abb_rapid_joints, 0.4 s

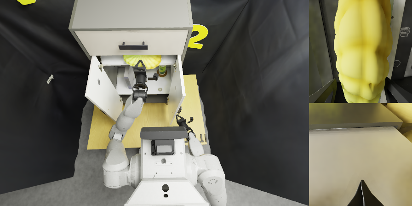R joints 36 -19 6 118 -100 -10 -7, 393 -162 329, 87 39 -30, -28 -13 -95, 0. L joints 27 15 -23 -131 -94 27 71, 592 108 806, 99 -1 -10, -10 1 -99, 63. Camera 60 31 1607, 33 0 -94, -2 -100 -1
T_ROB_R: MoveAbsJ [35.8,-19.4,6.3,117.8,-99.7,-9.7,-6.6], vmax, fine, tool0;
T_ROB_R: g_MoveTo 0.0;
T_ROB_L: MoveAbsJ [27.0,15.0,-23.1,-130.8,-93.7,26.6,71.2], vmax, fine, tool0;
T_ROB_L: g_MoveTo 62.8;

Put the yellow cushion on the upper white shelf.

T_ROB_L: MoveAbsJ [24.8,15.0,-23.7,-131.6,-94.3,27.4,70.0], vmax, fine, tool0;
T_ROB_L: g_MoveTo 69.9;
